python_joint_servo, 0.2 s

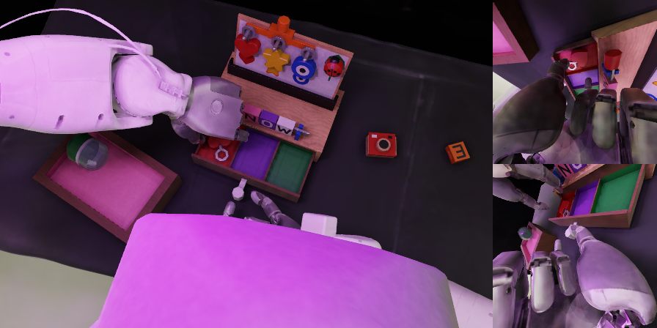R joints 48 -42 -5 105 113 -12 -8, 314 59 66, 81 57 -17, 58 -82 0, 31, tips -49 -75 199, -45 -114 197, -26 -77 97, -6 -78 92, 12 -86 82. L joints 111 -36 -55 93 -121 -21 15, 423 128 80, 17 6 -98, 34 -94 1, 51, tips -52 67 197, -50 130 197, -27 81 95, -5 83 90, 13 89 80. Camera 174 24 794, 27 6 -96, 21 -98 0
right.servo_j([0.843, -0.740, -0.089, 1.836, 1.969, -0.203, -0.140])
right.gripper.move(0.031)
right.move_thumb(-0.049, -0.075, 0.199)
right.move_index(-0.045, -0.114, 0.197)
right.move_middle(-0.026, -0.077, 0.097)
right.move_ring(-0.006, -0.078, 0.092)
right.move_little(0.012, -0.086, 0.082)
left.servo_j([1.939, -0.630, -0.954, 1.627, -2.110, -0.362, 0.258])
left.gripper.move(0.051)
left.move_thumb(-0.052, 0.067, 0.197)
left.move_index(-0.050, 0.130, 0.197)
left.move_middle(-0.027, 0.081, 0.095)
left.move_ring(-0.005, 0.083, 0.090)
left.move_little(0.013, 0.089, 0.080)

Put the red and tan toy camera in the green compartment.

right.gripper.move(0.033)
right.move_thumb(-0.049, -0.076, 0.199)
right.move_index(-0.045, -0.113, 0.197)
left.servo_j([1.957, -0.640, -0.955, 1.641, -2.106, -0.355, 0.264])
left.gripper.move(0.052)
left.move_index(-0.050, 0.129, 0.197)
left.move_middle(-0.027, 0.081, 0.094)
